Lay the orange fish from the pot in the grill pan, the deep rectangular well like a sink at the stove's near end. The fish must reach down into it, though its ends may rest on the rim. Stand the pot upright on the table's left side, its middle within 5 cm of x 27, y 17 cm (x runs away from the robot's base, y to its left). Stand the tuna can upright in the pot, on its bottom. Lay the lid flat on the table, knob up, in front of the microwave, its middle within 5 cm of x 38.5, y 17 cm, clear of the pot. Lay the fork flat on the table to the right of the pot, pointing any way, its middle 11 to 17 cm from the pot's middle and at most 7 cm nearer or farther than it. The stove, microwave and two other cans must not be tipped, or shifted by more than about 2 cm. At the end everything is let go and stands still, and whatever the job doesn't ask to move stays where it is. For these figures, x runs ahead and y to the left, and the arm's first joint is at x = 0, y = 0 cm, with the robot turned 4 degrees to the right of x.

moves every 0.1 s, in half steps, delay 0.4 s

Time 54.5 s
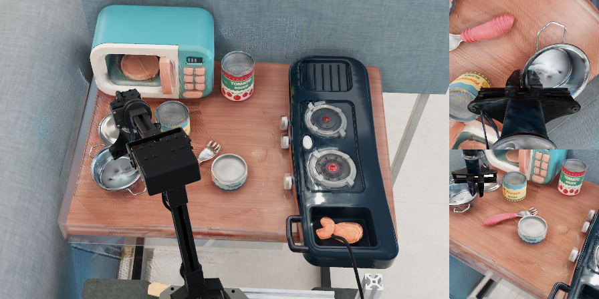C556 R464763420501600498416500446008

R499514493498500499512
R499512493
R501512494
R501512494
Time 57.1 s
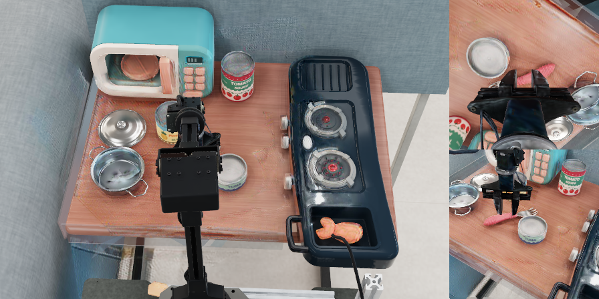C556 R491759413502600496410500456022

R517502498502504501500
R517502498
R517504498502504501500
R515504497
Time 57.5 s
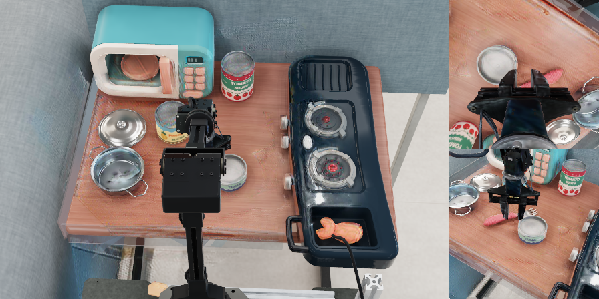C556 R495759412502600496409500458022

R510500498
R505498498
R503498499
hold
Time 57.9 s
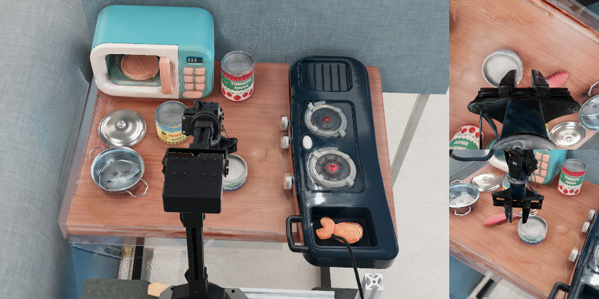C556 R497760412502600496408500461022

hold
hold
hold
hold
hold
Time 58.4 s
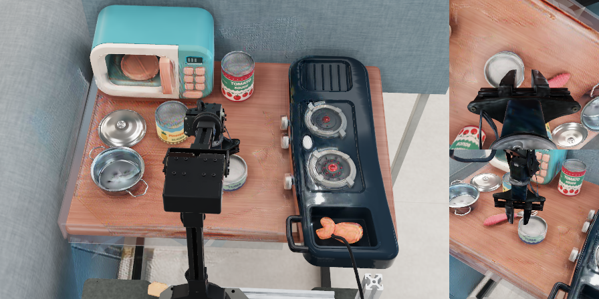C556 R498761412502600496408500461022

hold
R500520500
R501536503
R500532500
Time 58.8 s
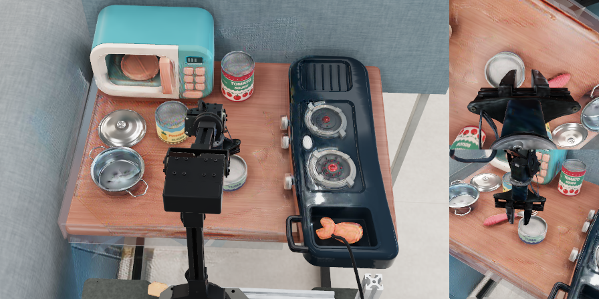C556 R498761412502600496408500461022

R500520496
R499508497
R498504499500500500478
R498504499500500500478
R498504499498500499490
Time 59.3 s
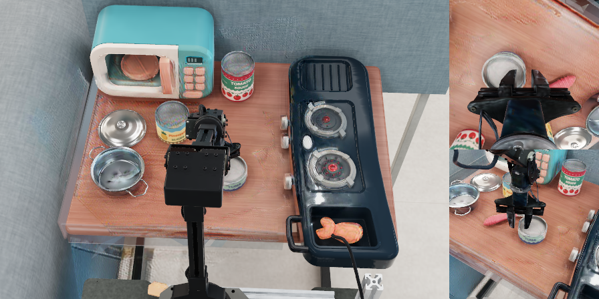C556 R498765412502600498408501461022

R499504497497500501495
R501502498498500499495
R500502500498500499495
R499472502
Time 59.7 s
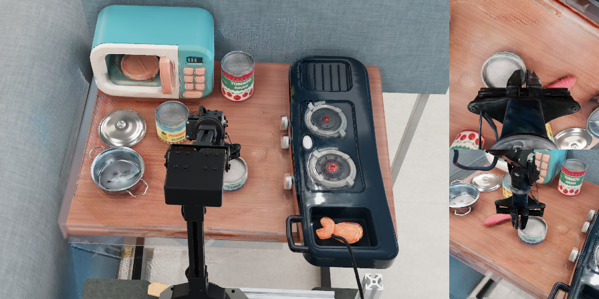C556 R498765412502600498408501461006

R501442503
R500454504
R501470514509500500495
R501486507
R502488505
R502488505
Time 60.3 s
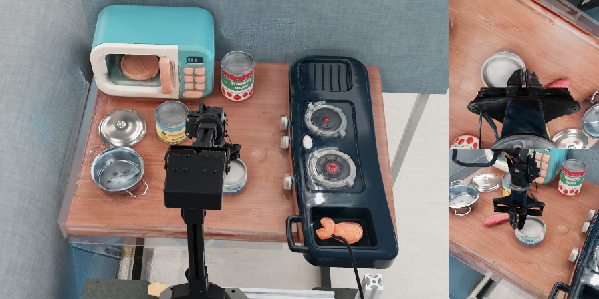C556 R498762411501600494408499461006

R502488505
R502492505
R501496503
hold
hold
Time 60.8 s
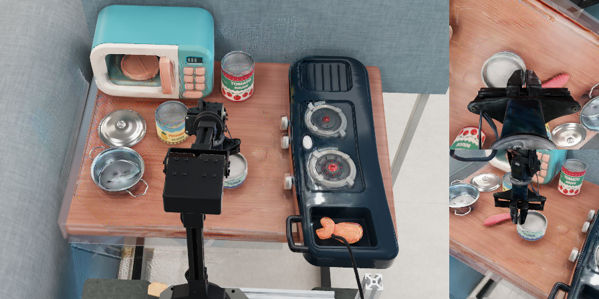C556 R498760411502600495408500461006

hold
R484480501
R469460499
R448460504
R427472505
R425484501
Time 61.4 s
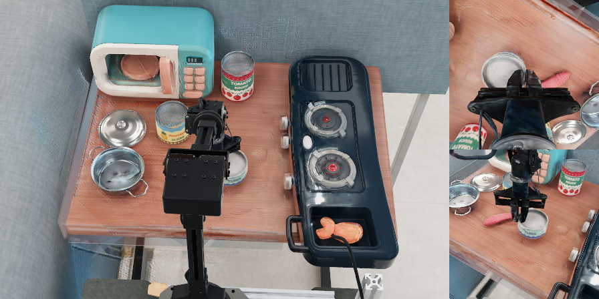C556 R498759412501600496408500461006

R421492499
R419498500
R419502500
R418504497499494497495
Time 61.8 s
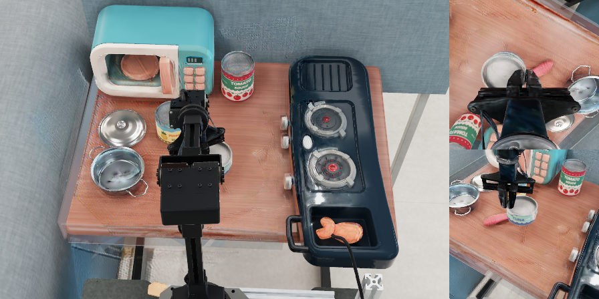C556 R489752412501600496407500463006

R416508496
R416508496498494499495
R419512496498494499495
R419514496497496496495
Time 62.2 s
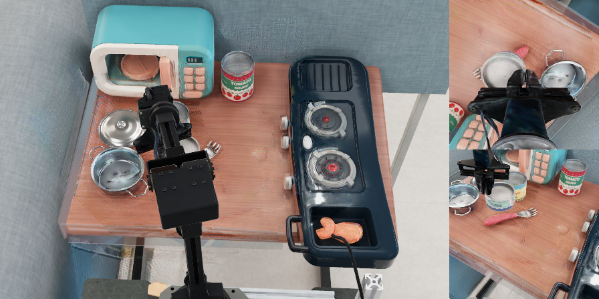C556 R473750413500600499407499464006

R420514494497496496495
R449512494497494496495
R470532493497494496495
R481546497
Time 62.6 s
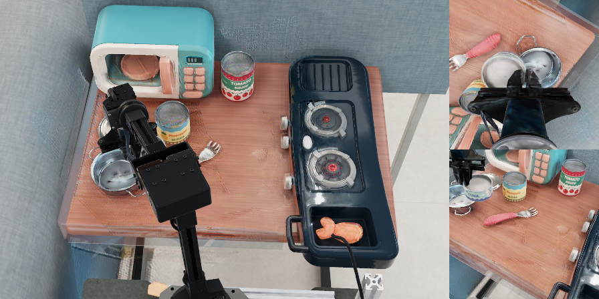C556 R460750413499600499407499464006

R484548496
R485542494
R489528494
R497526494
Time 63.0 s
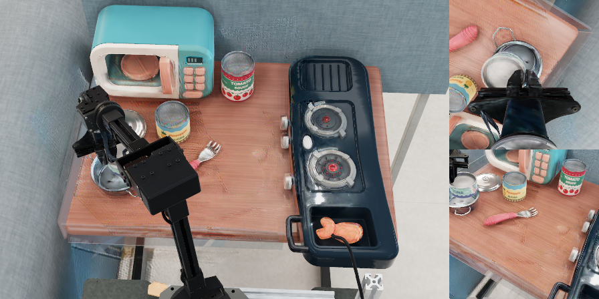C556 R451753413499600497408498462006

R497526496
R501530494
R502530492
R502528492
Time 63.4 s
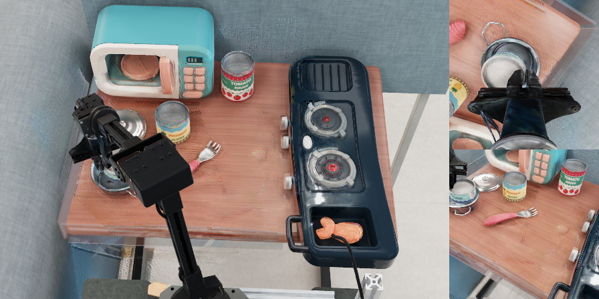C556 R449758413499600497408498461006

R501526494
R501524494
R501518494499500497514
R502514492499500497506
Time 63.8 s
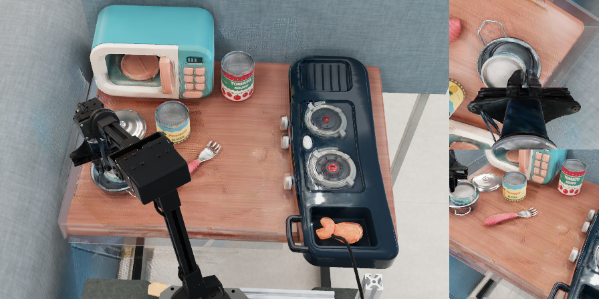C556 R448761414499600498408498462006

R501512494
R501512494
R501512494
R501510494
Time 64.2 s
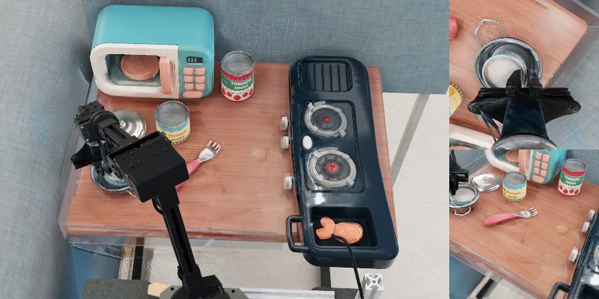C556 R448763414499600498408498462010

R500508496
R499506497
hold
hold
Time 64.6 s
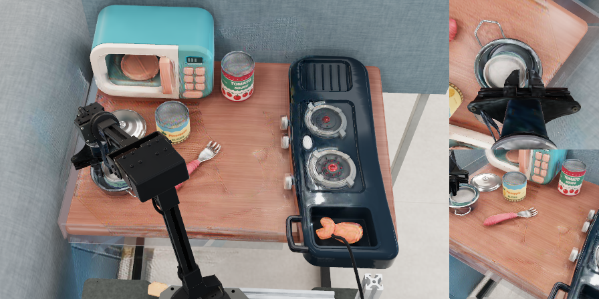C556 R448763413499600498408499462012

hold
hold
R502476505
R502450510
